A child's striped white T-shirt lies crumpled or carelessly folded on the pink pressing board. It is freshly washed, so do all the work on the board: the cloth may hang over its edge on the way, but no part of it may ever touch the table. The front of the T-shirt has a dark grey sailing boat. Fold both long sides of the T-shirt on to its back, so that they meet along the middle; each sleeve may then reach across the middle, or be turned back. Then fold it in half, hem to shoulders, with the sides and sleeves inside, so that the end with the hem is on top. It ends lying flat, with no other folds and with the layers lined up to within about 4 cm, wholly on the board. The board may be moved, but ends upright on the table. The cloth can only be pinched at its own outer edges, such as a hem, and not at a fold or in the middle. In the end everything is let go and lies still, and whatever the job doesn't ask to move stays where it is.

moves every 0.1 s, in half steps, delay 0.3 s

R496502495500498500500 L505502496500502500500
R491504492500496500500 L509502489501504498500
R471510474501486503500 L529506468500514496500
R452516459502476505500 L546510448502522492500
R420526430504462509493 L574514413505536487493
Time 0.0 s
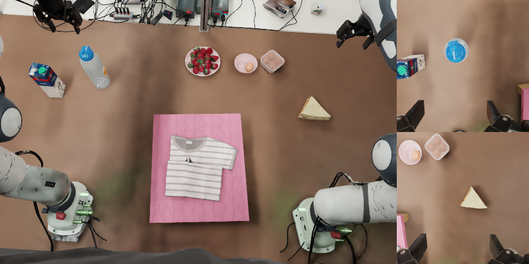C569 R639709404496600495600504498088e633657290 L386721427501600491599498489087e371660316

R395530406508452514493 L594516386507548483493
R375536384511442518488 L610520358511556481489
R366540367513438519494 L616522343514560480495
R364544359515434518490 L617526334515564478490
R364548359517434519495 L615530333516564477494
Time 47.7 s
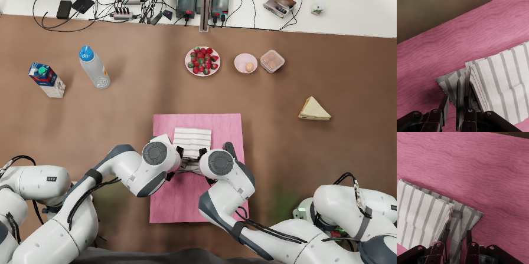C569 R512779315491597521526522406025e603678225 L487787317512598515538482591025e390683237

R493502468493516508500 L493488480495484497500
R493492471496510507500 L494480485497488498500
R502464464497502505500 L492454477500496500500
R508438457500496504500 L491430467502502501500
R536406461504468500500 L482398467509524505500
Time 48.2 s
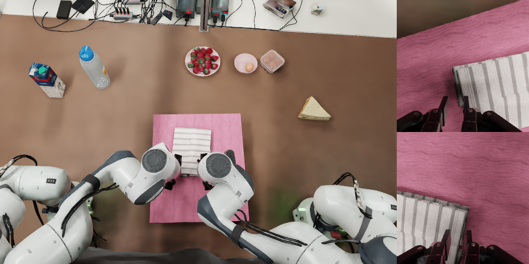C569 R511781310491598516513518402025e604678225 L487787310512599511528486595025e385682236

R565386470512442495500 L475374472516546509500
R589386484518414489505 L471368482521570512505
R604398494521396487505 L469372489523588516505
R599420499523384483507 L470392497524598518507
R592436499524378482500 L470406499525602521500
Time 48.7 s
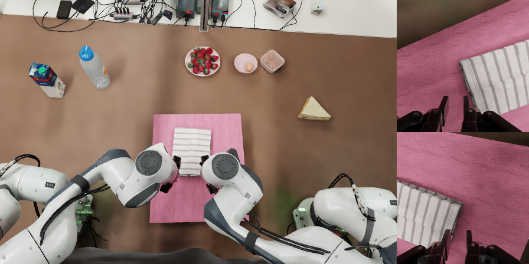C569 R514767304489598515530517406025e614676223 L485773304513598512542484590025e376682235

R579450499522384481505 L473422499524598523505
R571456496522390481500 L476430498522594522500
R556470495517418487500 L481448496515570518500
R542480494512442491500 L486462497510550515500
R531494494507466495500 L490478497503526511500
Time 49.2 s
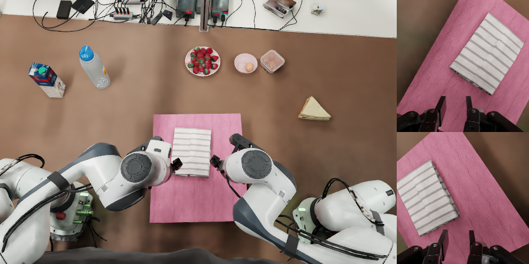C569 R529750305488598518587519455033e633674222 L480755304513597520587479544033e365679237

R524502495506482497500 L494488499500514509500
R519506495505492498500 L496492500499506506500
R516506495503496499500 L495492502499504506500
R516506495e521510491 L495492502499502506500
R516506495 L496492500497502505500
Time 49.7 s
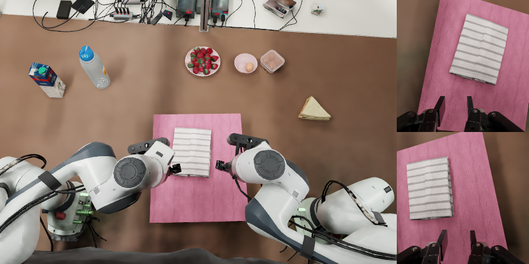C569 R533746305487597519597516484035e640674223 L479750303514596523597482518034e360679238

R515504494 L498492499
R511502497 L502494501
R505500498
hold
hold
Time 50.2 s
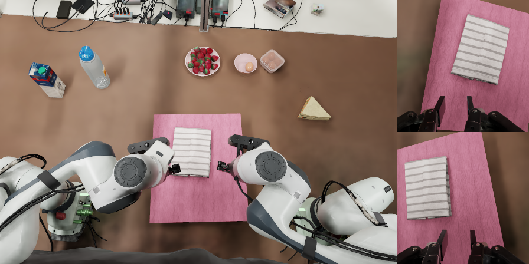C569 R535747304488597520598515486035e641675222 L478749303512597522597484517034e360678238

R495500502
R495500502
R495500502
R495500502
R495502502
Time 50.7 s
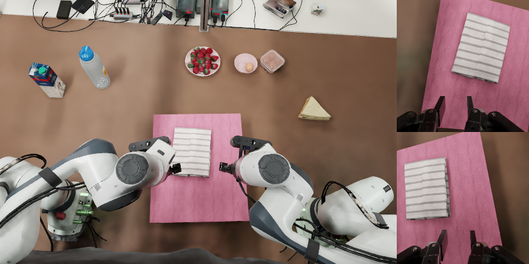C569 R536747304487597521598516486035e643676221 L478749303512597521597485517034e361677240

R495502502
R496502500
R496502500
R496502500
R496502500
R496502500
R496502500
R496502500
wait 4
R498496499
R498496499
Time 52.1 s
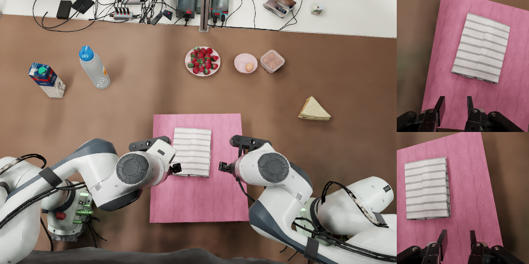C569 R535747304487597520598516486035e643675222 L478749303511597521597485517034e361677239

hold
hold
hold
hold
hold
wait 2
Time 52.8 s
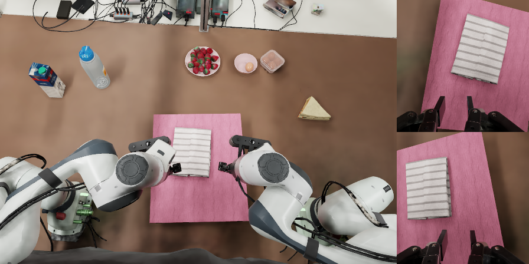C569 R535747304487597520598516486035e643675222 L478748304512597522597484517034e361677239

hold
hold
hold
hold
hold
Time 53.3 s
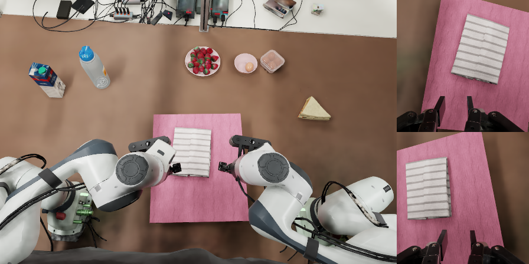C569 R535747304487597520598516486035e643675222 L478748304512597522597484517034e361677239

done
